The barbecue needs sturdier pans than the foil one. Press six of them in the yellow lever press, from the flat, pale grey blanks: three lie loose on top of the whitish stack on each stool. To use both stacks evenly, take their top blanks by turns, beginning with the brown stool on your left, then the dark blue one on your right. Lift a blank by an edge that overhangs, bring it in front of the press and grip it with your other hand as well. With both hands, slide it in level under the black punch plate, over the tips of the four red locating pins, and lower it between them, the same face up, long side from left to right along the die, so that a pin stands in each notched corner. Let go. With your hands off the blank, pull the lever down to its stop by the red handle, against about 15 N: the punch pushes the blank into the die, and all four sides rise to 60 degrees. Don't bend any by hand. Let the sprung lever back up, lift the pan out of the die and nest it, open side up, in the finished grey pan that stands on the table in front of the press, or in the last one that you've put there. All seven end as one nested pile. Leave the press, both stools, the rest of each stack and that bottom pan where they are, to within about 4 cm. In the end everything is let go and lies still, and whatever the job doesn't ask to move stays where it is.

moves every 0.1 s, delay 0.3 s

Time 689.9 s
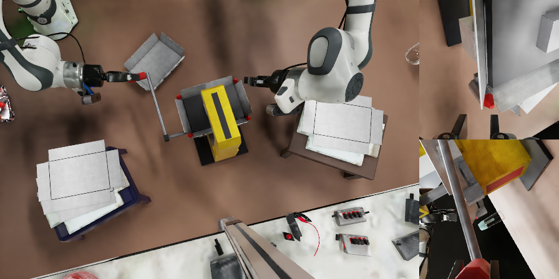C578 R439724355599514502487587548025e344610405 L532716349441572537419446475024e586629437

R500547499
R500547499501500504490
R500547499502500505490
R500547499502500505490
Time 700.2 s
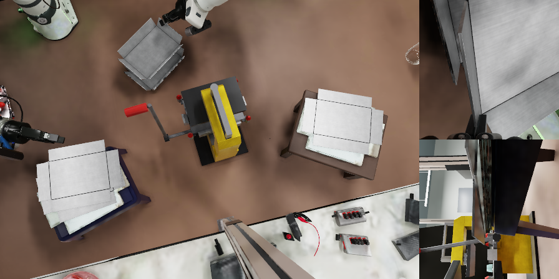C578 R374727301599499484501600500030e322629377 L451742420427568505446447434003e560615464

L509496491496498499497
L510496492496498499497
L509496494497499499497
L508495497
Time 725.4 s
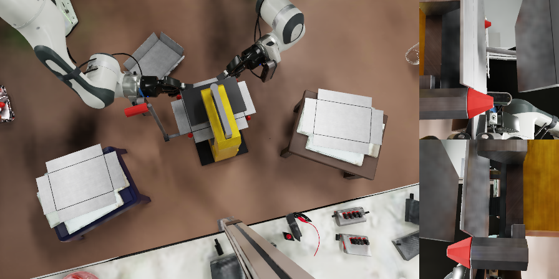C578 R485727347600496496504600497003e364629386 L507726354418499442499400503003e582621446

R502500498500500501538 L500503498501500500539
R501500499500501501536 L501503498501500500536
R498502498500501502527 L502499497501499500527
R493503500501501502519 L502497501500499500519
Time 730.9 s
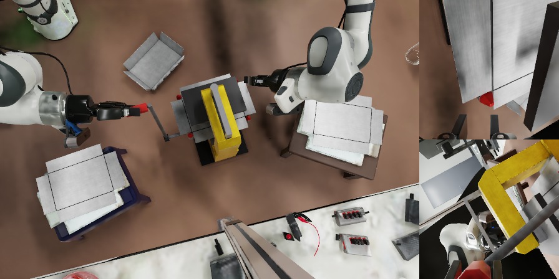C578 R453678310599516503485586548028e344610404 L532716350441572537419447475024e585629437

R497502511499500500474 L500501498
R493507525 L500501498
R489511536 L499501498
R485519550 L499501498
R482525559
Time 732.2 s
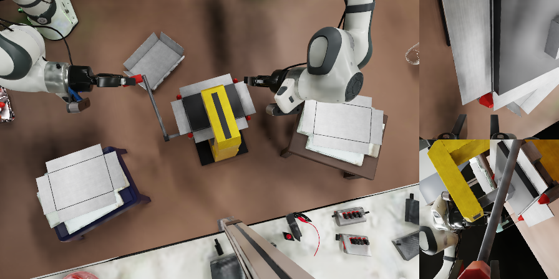C578 R444693339599516502485586548025e340605420 L532716349441572537419447475024e585629437

R488573540
R489576536
R490576531502498502490
R492575526502498502490
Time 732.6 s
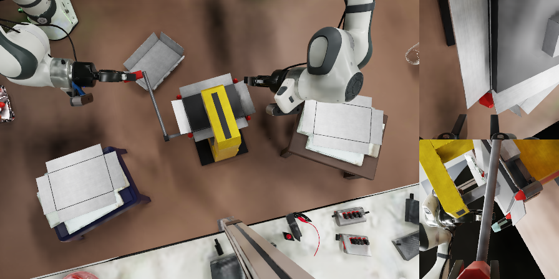C578 R442702346599514501487588547025e341605419 L532716349441572537419447475024e585629437

R493572520502499502490
R495570516
R496567512
R497565508
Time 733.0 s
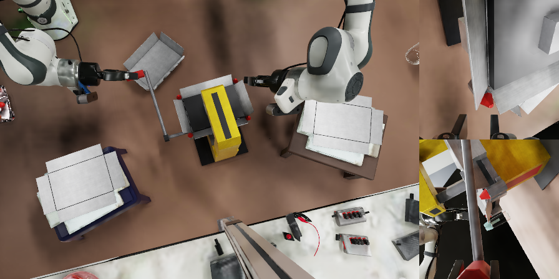C578 R440715352599513502487587547025e342607412 L532716349441572537419447475024e585629437

R498561505
R499558503
R499550501
R499546500
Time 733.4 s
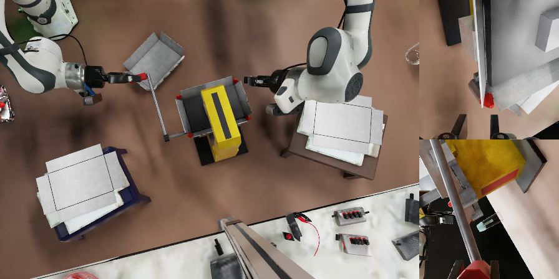C578 R439726355599514502487587548025e344611403 L532716350441572537419447475024e585629437

R499546500501500505490
R499546500501500505490
R499546500501500505490
R499546500502500505490
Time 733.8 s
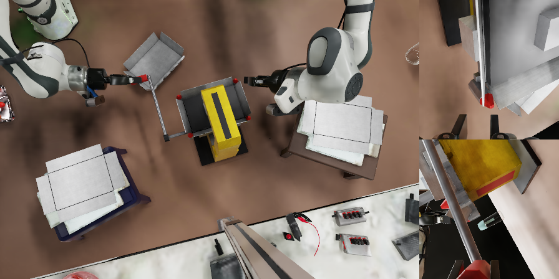C578 R439729355599511502489588547025e345614398 L532716349441572537419447475024e585629437

R499546500502500506490
R499546500502500506490
R499547500502500506490
R499546500502500506490
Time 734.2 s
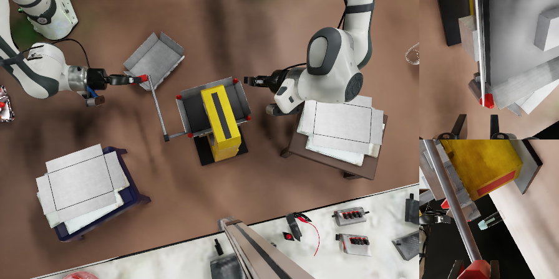C578 R439729355599511502489588546025e345614398 L532716349441572537419447475024e585629437

R499539500502500506490
R499532500502500506490
R499513499502500506490
R500494498502500506490
R501470493502500506490
R503446489501500505490
R505429480500500503490
R508421472499501503490
R511422462499501503490
R513427456499501503490
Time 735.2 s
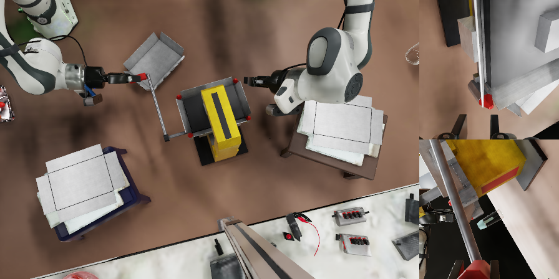C578 R439725355599513503487586548025e344611403 L532716349441572537419447475024e585629437

R515436449
R516443446
R518451440
R520455434
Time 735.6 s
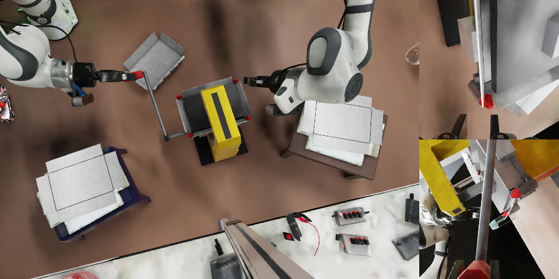C578 R442699344599515502486587547025e341605419 L532716349441572537419447475024e585629437

R520462432 L498503500
R521467432 L496506499
R517476443501498497490 L491514498
R514483454501498497490 L487521496
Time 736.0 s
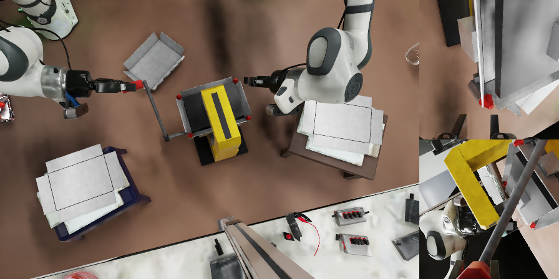C578 R447685329598518501484587547025e341606418 L532716349441572537419447475024e585629437

R510489469501499498521 L485525494
R506493479501499498521 L484526494
R504495486501499498520 L487520494
R503497490501499498513 L490514495
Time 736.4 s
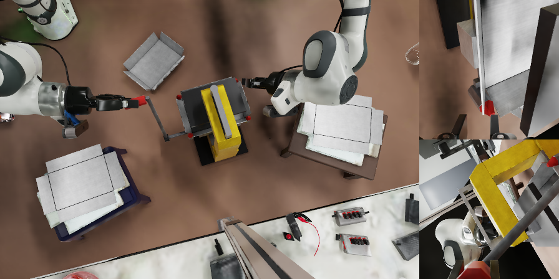C578 R451679315598517502484587547025e343608409 L530720349442572537419447475024e584630436

R503500491502499499505 L494507495500500502490
R503500492 L496502496499500502490
R503501492 L496500496499500501493
R503501494 L497499497
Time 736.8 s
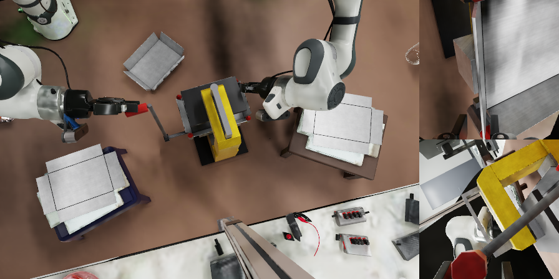C578 R452677313599517501485587547045e343609407 L527726349442572538419448475023e582633433

R503501497 L498499498
R502500500 L498499498
R502499502 L498499498
R501498502 L498499498
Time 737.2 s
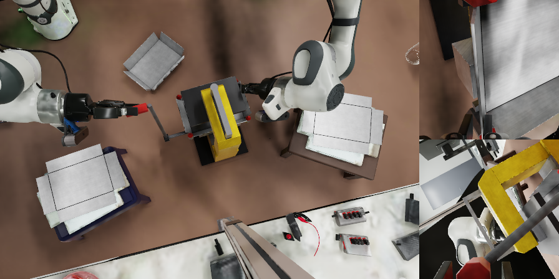C578 R452678311599516502485586548045e343610406 L526727348442572538419447475014e582634433

R500498502 L498499498
R499499502 L498499498
R498499501 L498499498
R498499501 L498499498
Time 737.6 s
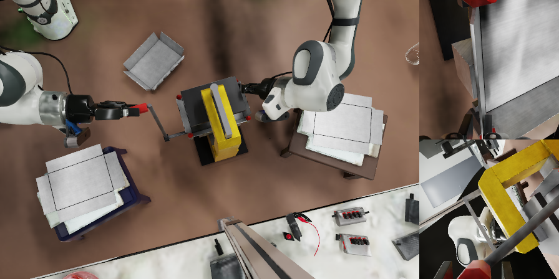C578 R453678310599516503485586548045e344610404 L527727348442572538419447475014e582634433

R498499502 L498500499
R499499502 L498500499
R499499502 L498500499
R499499502 L498500499
R499500502 L498500499
R499500502 L498500499
R499501502 L498500499
R499501502 L498500499
R499502502 L498500499
L498500499
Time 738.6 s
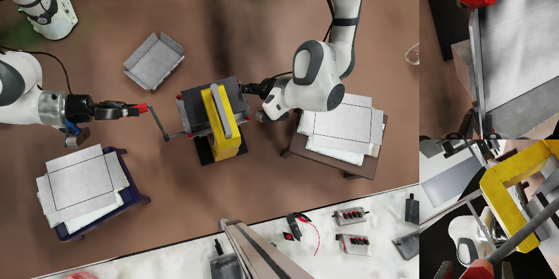C578 R453677310599516503485586548045e344610405 L527727348442572538419447476014e582634433

L498500499
L498500499
L498500499
L498500499
R497497502 L498500499500499501486
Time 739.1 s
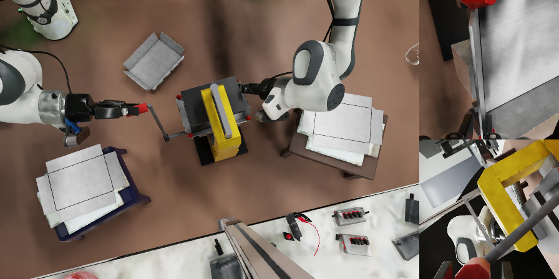C578 R452678311599516503485586548045e343610405 L527727348442572538419447476014e582634433

R494495506 L498500499500499501486
R486492516499500499500 L498500500500500501489
R478489525498500499500 L500502501
R468497536494500498524 L500502501
R460505543491499496524 L500501501
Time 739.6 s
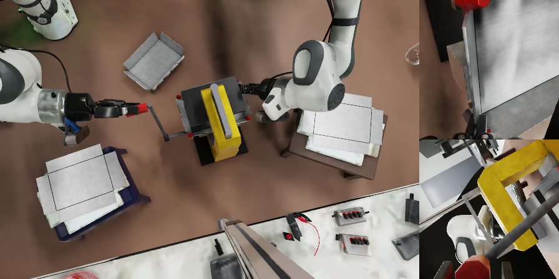C578 R452677312599516503485586548045e343609407 L526726347441572537419446475003e582634433

R454523548486499494521 L501496502
R451537549482499492513 L502491502
R450546549480500491500 L502480502503500502497
R451549548478500490500 L502469502506500504497
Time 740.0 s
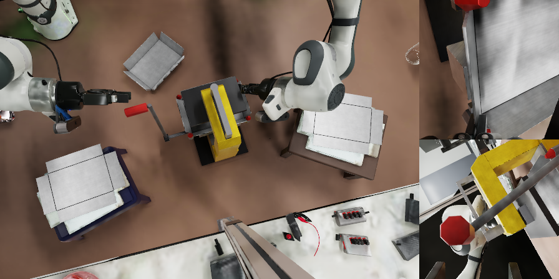C578 R444678321599516504484588544061e340606414 L526726347441571537420446475003e582634433

R452549546478500490500 L503464502509500505497
R453547544477500490500 L503464502510500505497
R457543539478501490500 L503473501508500504497
R461542535479500491500 L503482502506500502497
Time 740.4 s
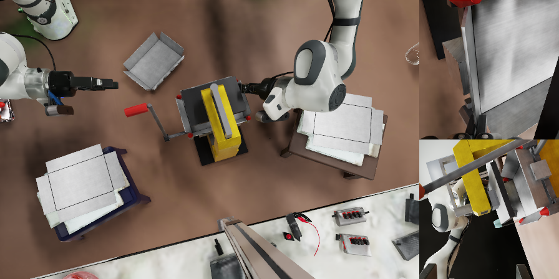C578 R429693337599511505488595528070e337605418 L526723347440570538420445475003e583634432

R470533525484500493500 L502486507506500502497
R478524516487499494500 L501485513506500502497
R488513505491499496500 L498481524509500502497
R495505499493500497500 L497477533510500503497
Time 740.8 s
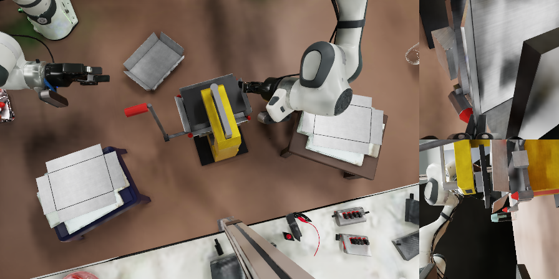C578 R416707350600504504496599509070e335606416 L525718346438566541422444472003e584636431

R499501495495500498500 L495474542512500503497
R499499495496500498500 L495472549512500503497
R499499495496500498500 L496472554511499502497
R499499495497500498500 L494470557510499502497
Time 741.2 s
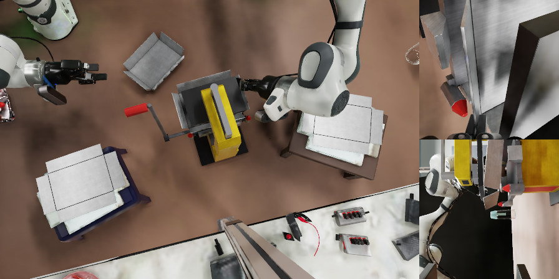C578 R412712354600502504498600503070e334607411 L523717350436563545423444469003e584636431

R499499494497500498500 L493471560508499502497
R499500494 L495473561507499501497
R500501495 L496477563506499500497
R501501497 L496480563504498500497
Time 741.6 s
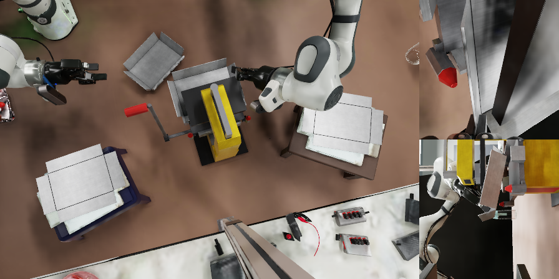C578 R412711354600501504499600501070e334607411 L520714358435557550424445465003e584633434

R501501499 L494484566502498499497
L492487569
L485493571498496499497
L478499570496494498497
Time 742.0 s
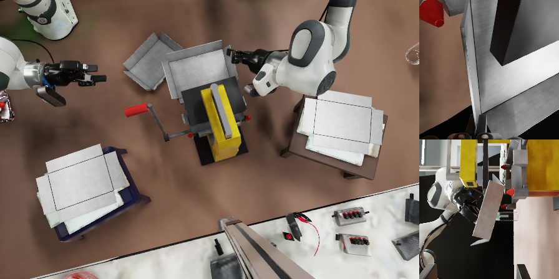C578 R412711353600500503500600499070e334607409 L516710372435553554425446463003e584625441

L465511563494489497497
L456520557493485496497
L449527550492482495497
L446530546493480494497
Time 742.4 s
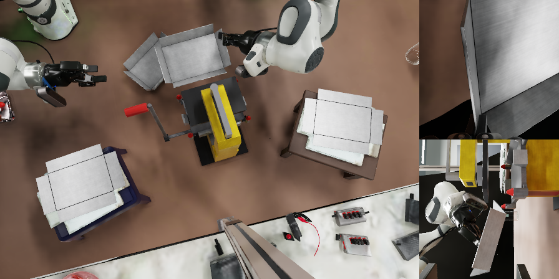C578 R412712353600500504500600499070e334608409 L507711389434553552425447460003e582616453

L446531542493479494497
L446531539493478493497
L447530536494479493497
L447530533494479493497
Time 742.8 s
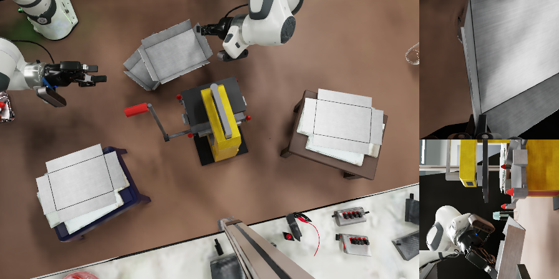C578 R412712353600500504500600499070e334608409 L489719399429558539430446453003e577611462

L448529529494480494497
L447531525493481495497
L458527518494485496497
L466521509495489497497
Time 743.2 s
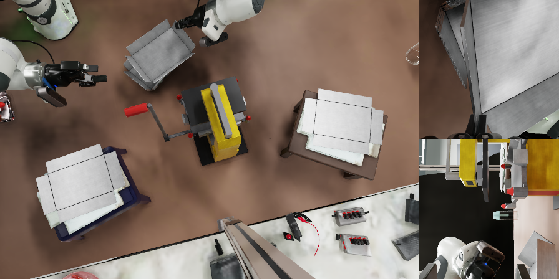C578 R412712353600500504500600499070e334608409 L466732411426565517440447441003e569610467

L480511497496494499497
L491502489497496500497
L498497486497498501497
L501494487497499501497
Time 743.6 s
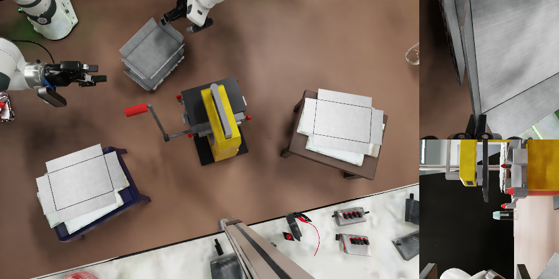C578 R412712353600500504500600499070e334608409 L453741421428570503446448434003e561614466

L502492490497500501497
L503492490497500501497
L503493492
L503494496
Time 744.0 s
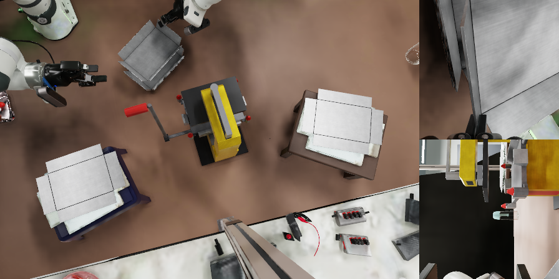C578 R412712353600500504500600499070e334608409 L451743420428570502448448433003e558616463

L502494499
L502495502
L501496503
L502498504
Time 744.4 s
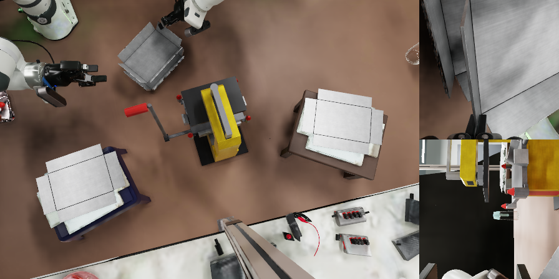C578 R412711353600500504500600499070e334608409 L451742417428569500448446434003e559616463

L502500505
L502501505
L502501504
L501500502
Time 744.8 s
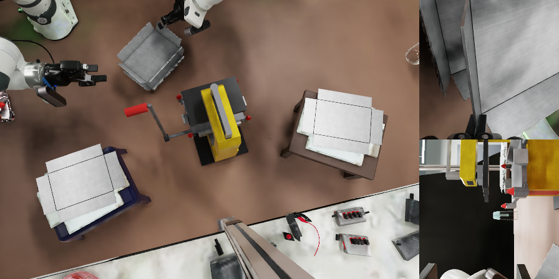C578 R412711353600500504500600499070e334608409 L451741416428569499448445434003e559615464

hold
hold
hold
hold
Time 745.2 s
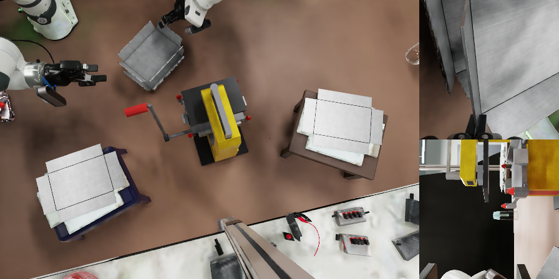C578 R412711353600500504500600499070e334608409 L452741417428569500448446434003e559615464

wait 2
L500504500500500499497
L500507500501500498497
L499516500501500497497
L498524499502500495497
L498532498503500494497
L497538497503500493497
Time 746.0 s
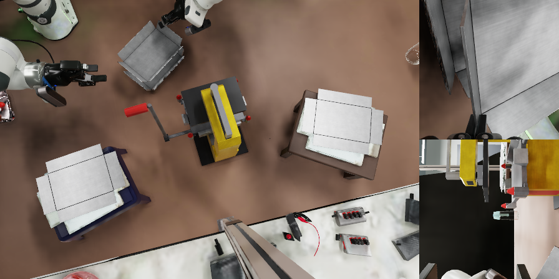C578 R412711353600500504500600499070e334608409 L452741418428569500448446434003e559615464

L495535494502500493497
L493530492501499494497
L492521491500499495497
L493515491499499497497
